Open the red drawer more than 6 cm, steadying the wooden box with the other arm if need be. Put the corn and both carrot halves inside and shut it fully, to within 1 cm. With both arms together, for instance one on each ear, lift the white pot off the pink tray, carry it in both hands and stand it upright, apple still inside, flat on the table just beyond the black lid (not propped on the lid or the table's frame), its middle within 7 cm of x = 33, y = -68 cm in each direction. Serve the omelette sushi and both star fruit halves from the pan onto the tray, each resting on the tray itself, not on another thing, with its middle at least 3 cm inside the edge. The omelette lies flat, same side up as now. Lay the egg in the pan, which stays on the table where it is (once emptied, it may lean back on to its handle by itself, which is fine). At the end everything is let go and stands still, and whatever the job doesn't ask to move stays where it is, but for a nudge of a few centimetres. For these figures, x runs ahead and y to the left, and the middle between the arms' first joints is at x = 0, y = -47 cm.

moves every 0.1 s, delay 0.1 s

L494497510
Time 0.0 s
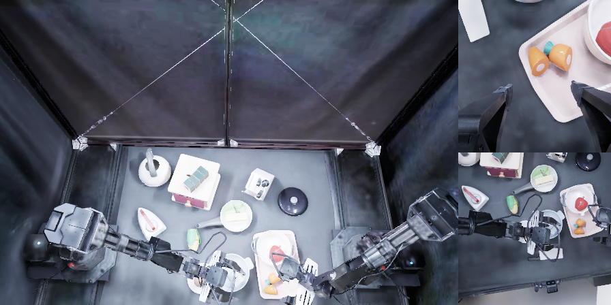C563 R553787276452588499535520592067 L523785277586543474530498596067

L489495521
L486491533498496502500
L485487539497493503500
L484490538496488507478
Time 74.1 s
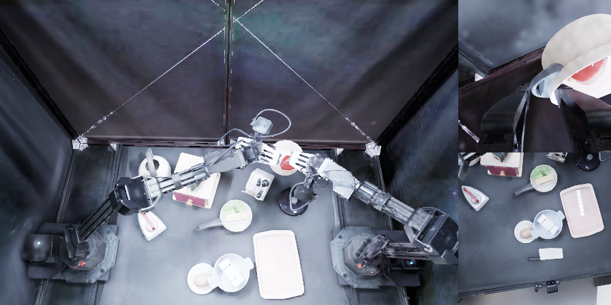C563 R574764373498587549407481530026 L546768393553566554418524552024

R495519519 L498515523
R495520518 L498518522500501498490
R495520517 L498520519
R495522515 L498520518
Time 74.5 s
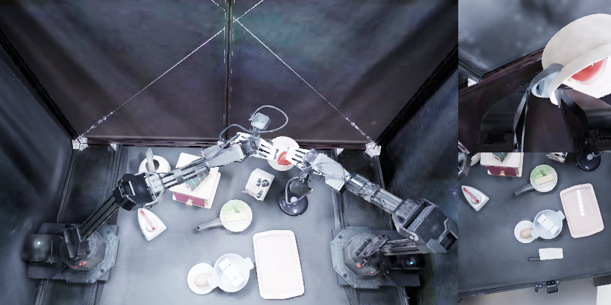C563 R573771380498587549407481531026 L546776400554566553418524553024

R497524512 L498522516
R496526510 L499522513
R497528507 L499526510
R497530505 L499528508
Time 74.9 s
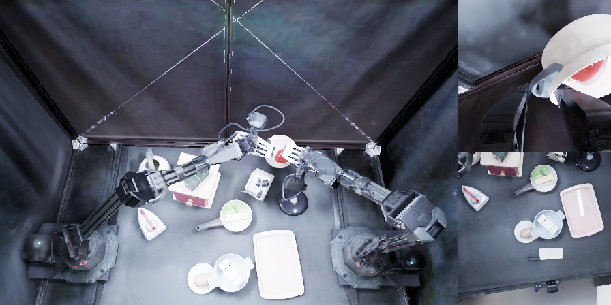C563 R572779386498587550407480531026 L545784406554565553419524553024

R498529502 L500527505
R498525500 L501524502
R499521498 L501521500
R498513497 L502512499
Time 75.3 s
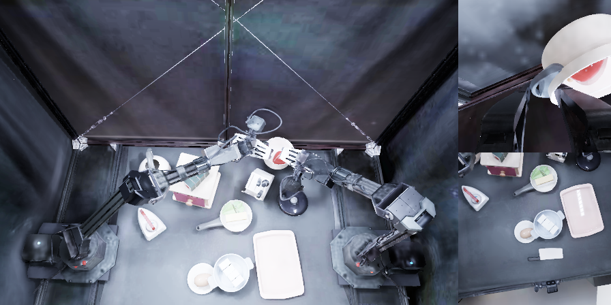C563 R572788388498587550407480531026 L544793408554565553419524553024

R499511496 L501510499
R498510496 L501509498
R499511495 L501510497
R499510495 L501508498
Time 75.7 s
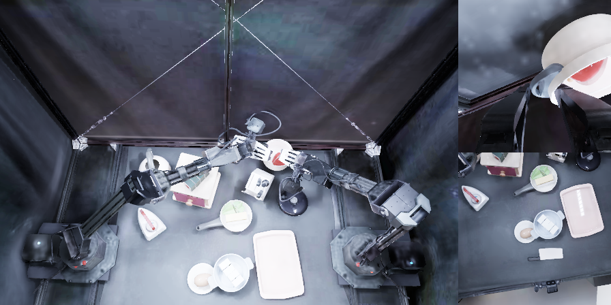C563 R572792388498587550407480531026 L544796408554565553419524553024

R499509496 L502507498
R499508496 L501507498
R499508495 L501508498
R499507495 L501506498
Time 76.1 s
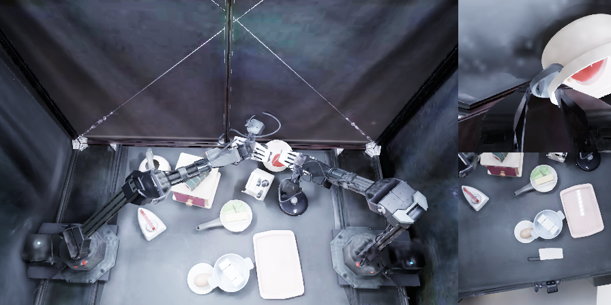C563 R572794388498587550407480531026 L545798408554565553419524553024

R498506495 L501505497
R498503496 L501503499
R498502496 L501502499
R499501496
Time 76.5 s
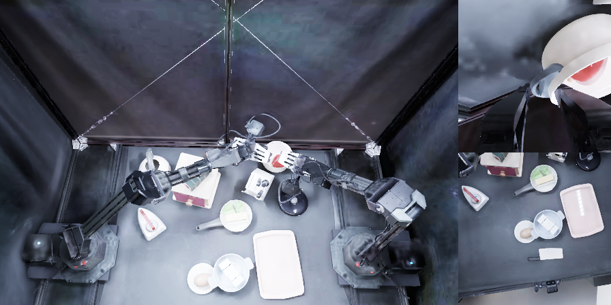C563 R572795388498587550407480531026 L545800408554565553419524553024

R499501496 L501500498
R499500496
R498500496499500501516 L500501498500500500517
R498499497500500501516 L500499499500500499517
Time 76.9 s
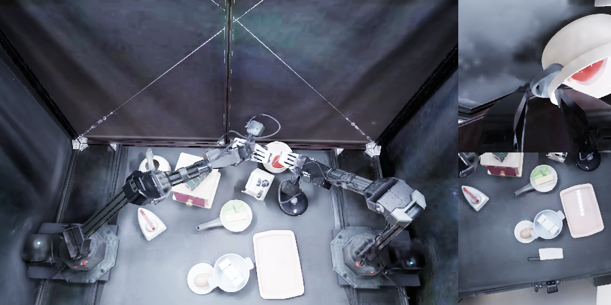C563 R572796387498587549407480531027 L545800408554565553419525553026

R498498498500500500513 L500498500500500500513
L500498500
L501496499
R501499502 L502496499
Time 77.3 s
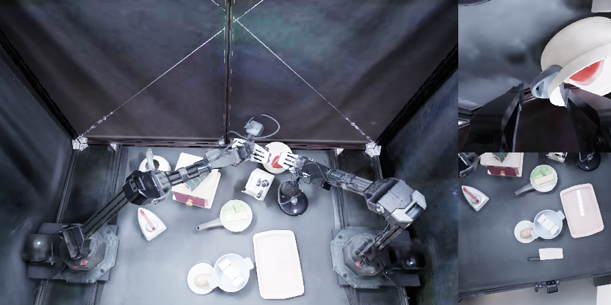C563 R571796387498587549407480531040 L544801408554566553418525552039

L502496499
L503496498
R500499502 L502497499
L502497499
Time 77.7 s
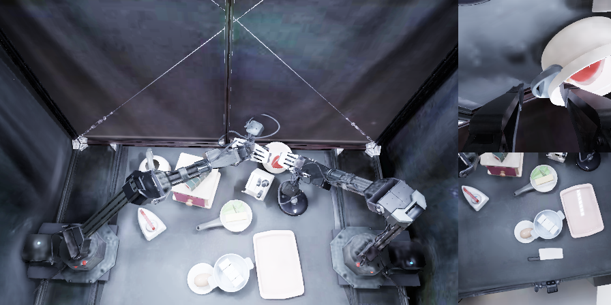C563 R571796387498587549407480531040 L544800408554565553419525553039

L501499499
hold
hold
L501498499
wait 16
R502489497 L497490499
R503477496 L493478499
R499464493 L485468498
